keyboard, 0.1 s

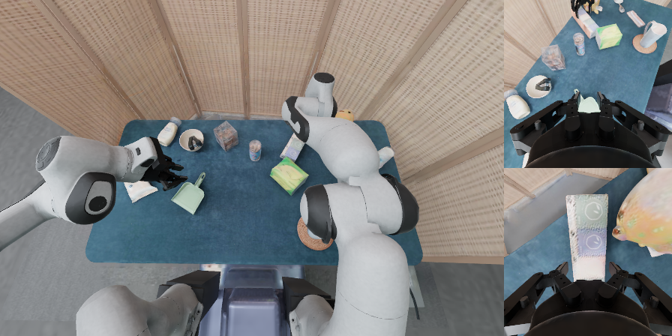R 236 810 525, -1 100 -2, 85 -1 -53, 85. L -250 607 237, 42 88 22, 46 0 -89, 35. Camera 869, -1 92 39, 100 1 0

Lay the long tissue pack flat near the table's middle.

R> a1 f4 s1
